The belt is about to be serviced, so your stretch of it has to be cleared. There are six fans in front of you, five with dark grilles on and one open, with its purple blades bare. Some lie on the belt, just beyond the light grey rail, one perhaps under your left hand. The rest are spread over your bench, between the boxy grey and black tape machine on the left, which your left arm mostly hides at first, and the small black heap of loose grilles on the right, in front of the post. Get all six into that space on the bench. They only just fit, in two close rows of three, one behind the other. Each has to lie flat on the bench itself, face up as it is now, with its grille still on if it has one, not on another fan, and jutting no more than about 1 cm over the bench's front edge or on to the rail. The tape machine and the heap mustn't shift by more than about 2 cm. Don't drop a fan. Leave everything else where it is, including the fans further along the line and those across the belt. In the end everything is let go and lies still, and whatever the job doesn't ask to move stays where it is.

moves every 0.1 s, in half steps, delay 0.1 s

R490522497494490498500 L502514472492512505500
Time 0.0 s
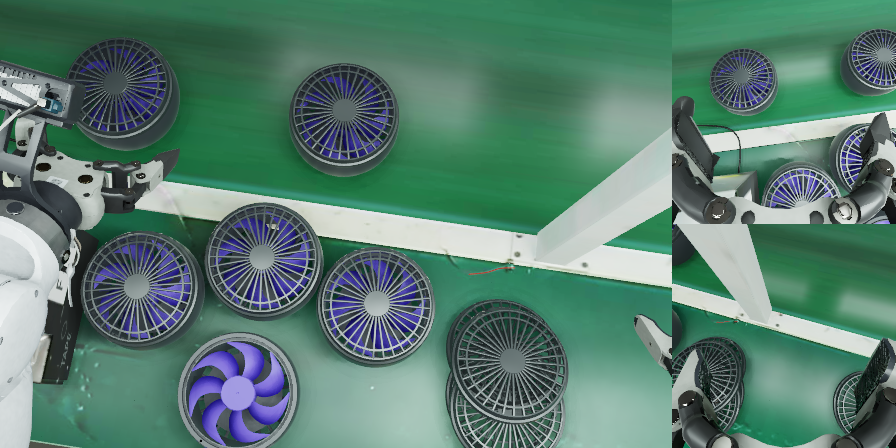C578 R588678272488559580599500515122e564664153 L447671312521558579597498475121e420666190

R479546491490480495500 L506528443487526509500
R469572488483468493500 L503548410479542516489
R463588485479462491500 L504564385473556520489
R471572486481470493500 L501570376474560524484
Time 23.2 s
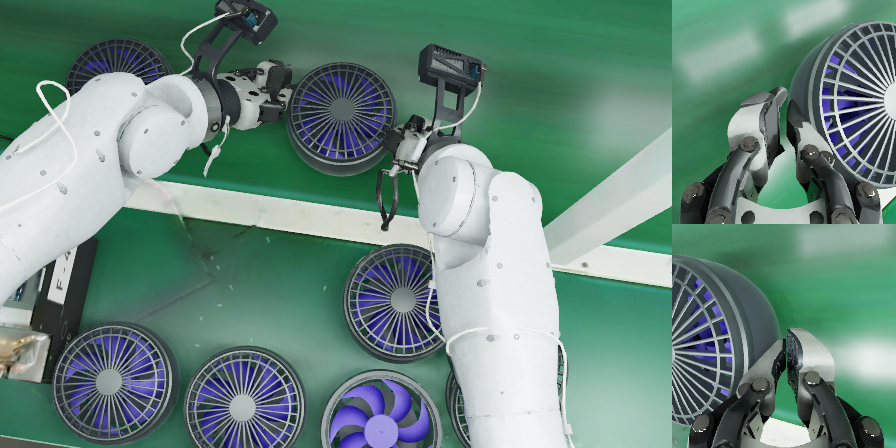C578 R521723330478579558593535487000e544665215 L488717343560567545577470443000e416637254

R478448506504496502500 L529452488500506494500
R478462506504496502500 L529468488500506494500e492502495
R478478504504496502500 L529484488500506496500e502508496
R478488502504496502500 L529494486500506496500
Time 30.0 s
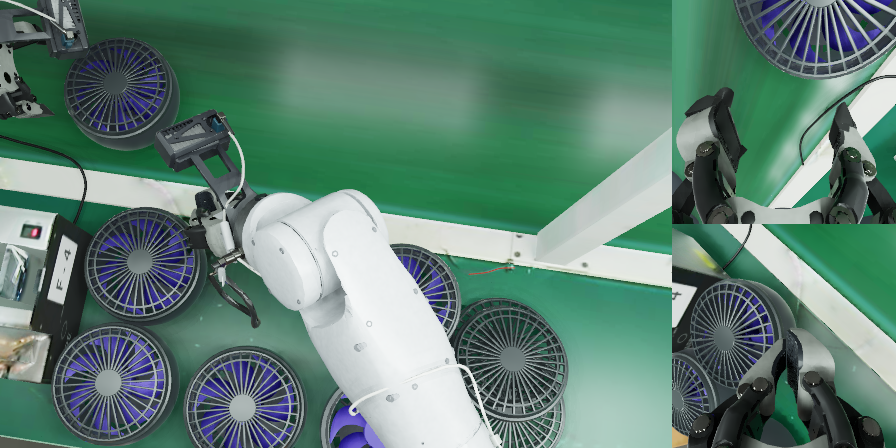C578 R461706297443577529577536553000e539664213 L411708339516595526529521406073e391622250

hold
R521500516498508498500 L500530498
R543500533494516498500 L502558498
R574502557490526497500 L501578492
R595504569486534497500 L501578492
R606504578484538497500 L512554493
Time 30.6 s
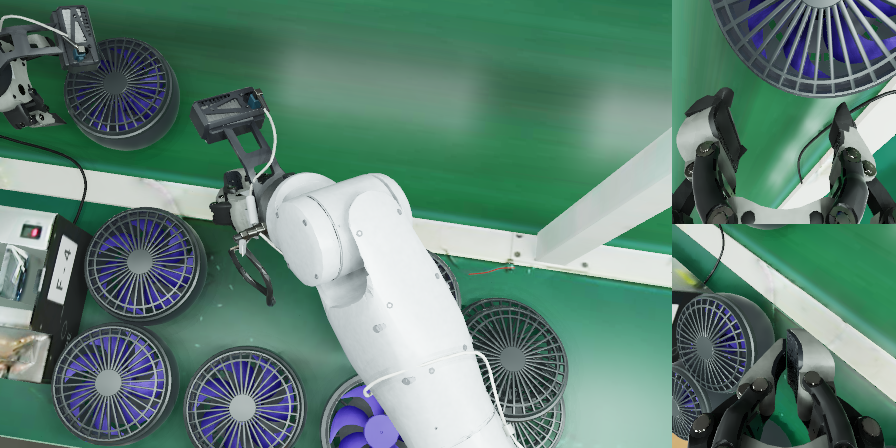C578 R473705307450580533585538537000e541663217 L411720339517595527529521407073e396626251

R608502582484538497500e528478548 L523532492
R604500579486536497500e528474552 L538510495498502500500
R602500575488534495500 L543502491498504500500e500494504
R574502555490526497500 L563500487500508498500e496492502
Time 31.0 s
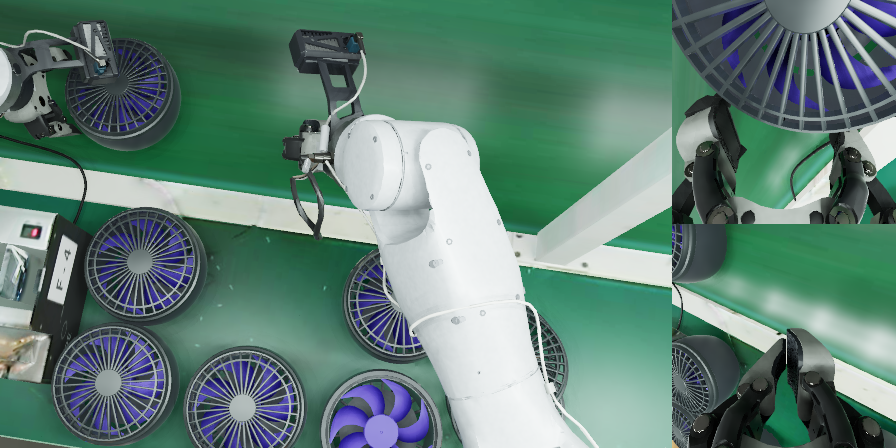C578 R491706320459584536591539512000e545659224 L416723338515595526529521407073e399628252

R551500538492516499500 L567498483500512500500
R525502518494508500500 L573498483498512500500
R510502505 L575498482498510500500
R502504498 L579498482500512498500
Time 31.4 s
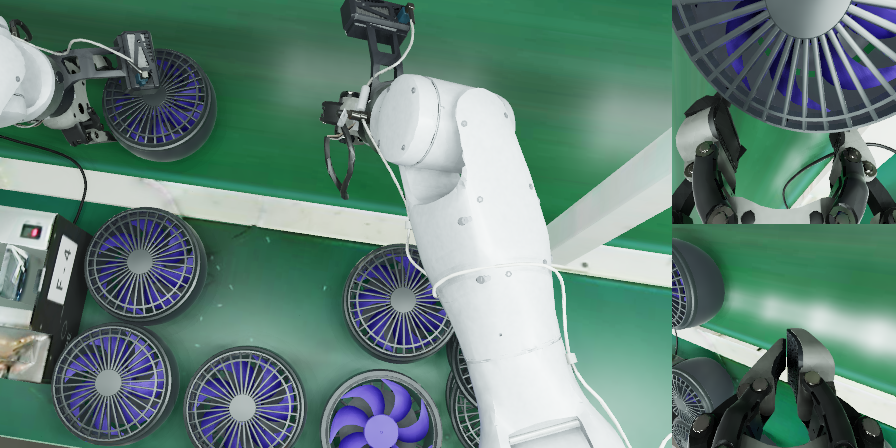C578 R500705327464586536592539501000e546656229 L428722336516595525523521405074e399627253

R500504498 L585498482500512496500
R500504498 L579500480500510498500
R500502498e512500503 L581500482500510498500
Re514500503 L575500480498510498500
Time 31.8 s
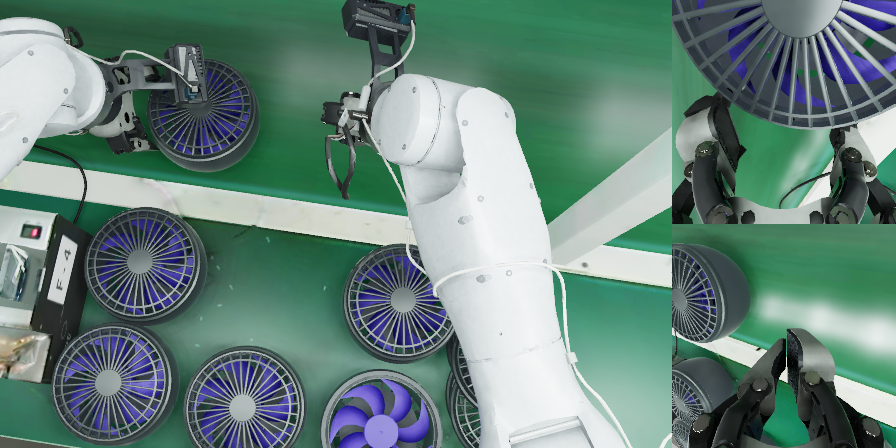C578 R499706327463586535592540500000e546656230 L444722333518595524516521404074e401628253

R506502502 L569500483498510498500
L529490492
L498480498
L486458501
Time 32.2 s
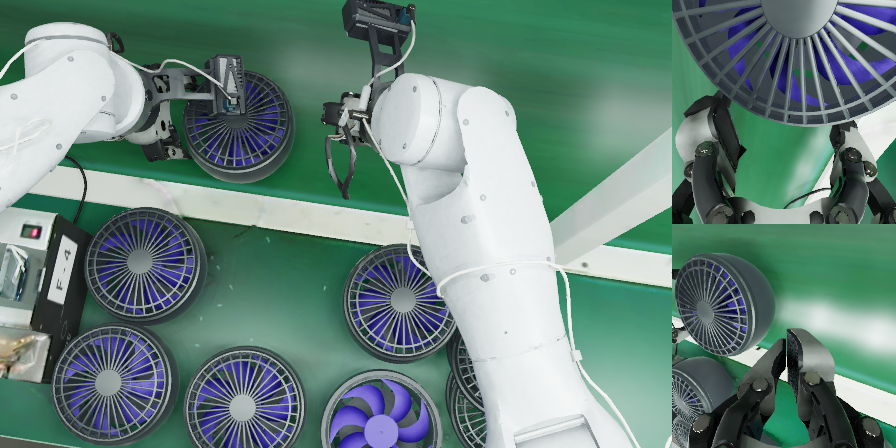C578 R500706327464586535592539500000e547656230 L451720330521595522511520403074e402628254

L492438503
R492502501 L502438504500496498500
R484504501 L498446504498490496500e480472503
R466506503 L496470502493478488488e488482501
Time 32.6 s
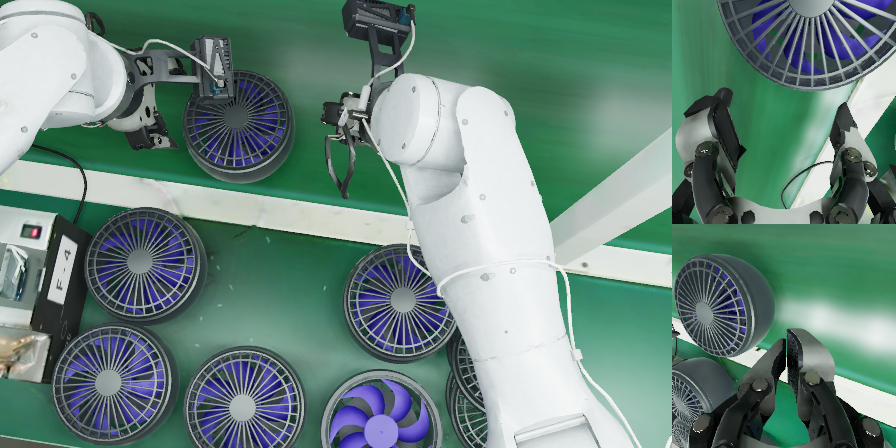C578 R499706327464586536592539500000e547655230 L450709330521595522516518403074e398624254

R452508506 L490486507489468485488
R452508504 L490498505482456479478
R460506503 L492498507480446475485
R476502502 L496502506480442473476
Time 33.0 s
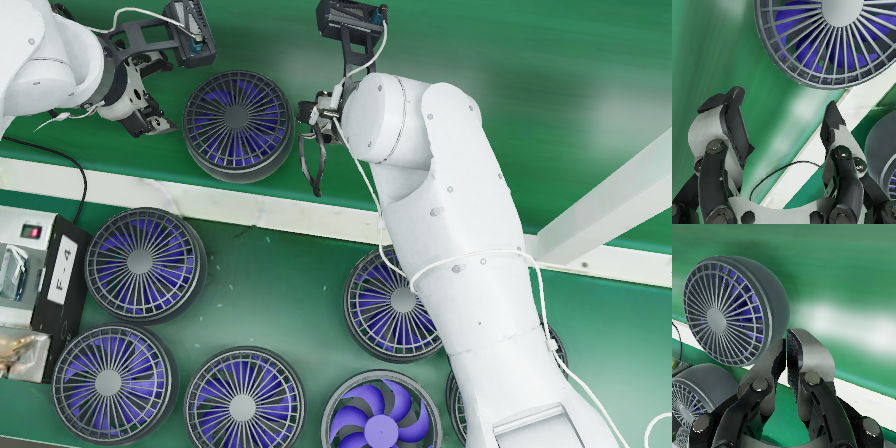C578 R492708328464586536592539500000e543653232 L449706332529594519547504412051e397624253

R486500501 L500504506478442472483
R494498500e510498505 L500508506478440472475
R496498498e512498505 L503508508478440472483
R504500502 L502508504478444474479
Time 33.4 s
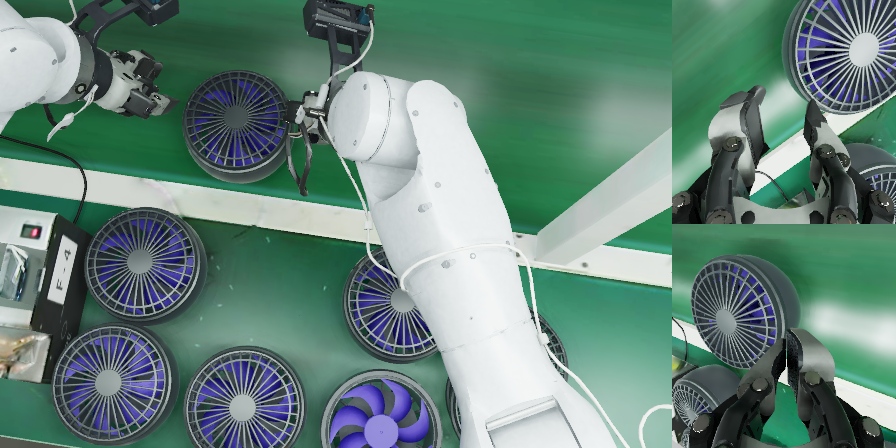C578 R490709328463586535592539500000e542652233 L450706335540589521579478442021e396627251

L500506504480446475486
L500506502485460481485e501526482
R496498498 L498504500489472487492e501524486
L502502500493486492500
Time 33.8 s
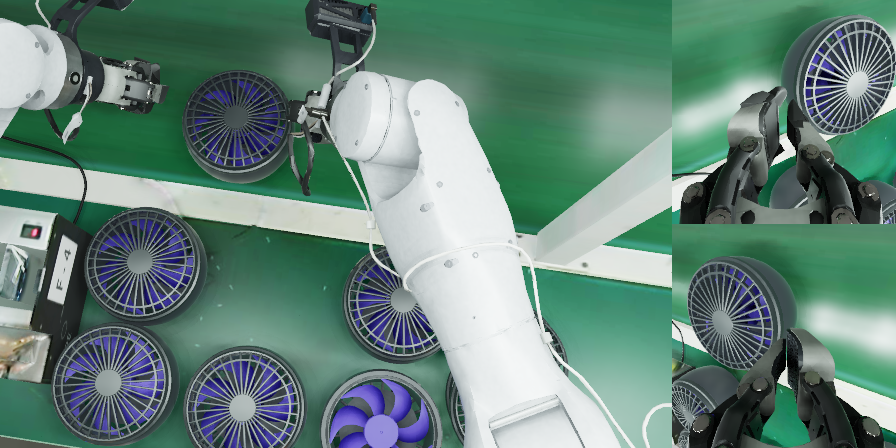C578 R490708328464586535592539501000e543652233 L449706337545586524588462472000e396631249

L504502498
L504502498
hold
hold
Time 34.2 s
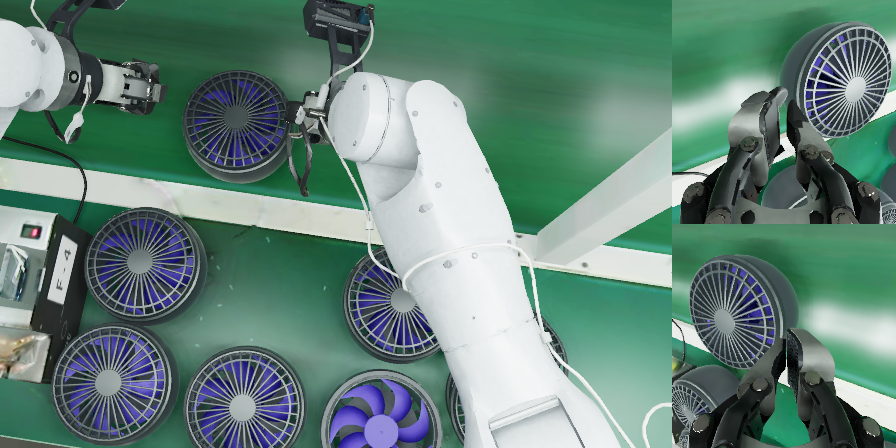C578 R490708328464586535592539500000e543652233 L449706336546586524588461473000e397632248

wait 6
R502520500 L502520500
R502540500 L502540500
R504564496 L500562498
R500574494 L500572498
R499564492 L500562498
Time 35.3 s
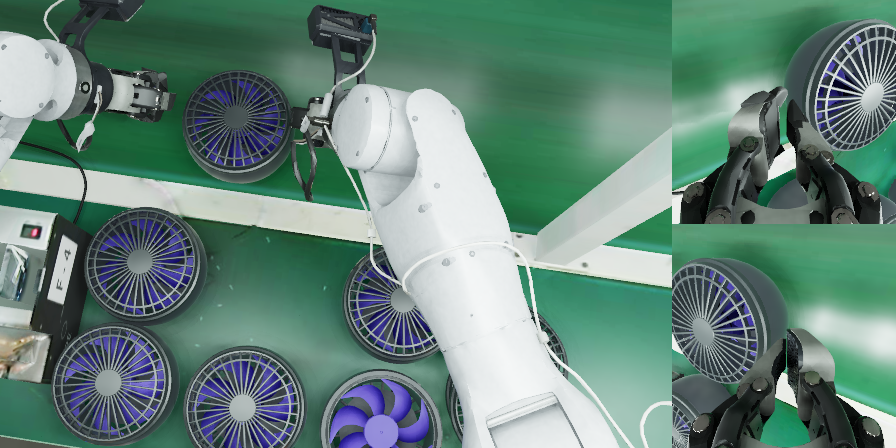C578 R491717329464586537592539501000e543652233 L450715337546585524588460473000e401634249

R498546494 L500546498
R486520499 L508524499
R474506500 L520508499
R468498502 L522500498
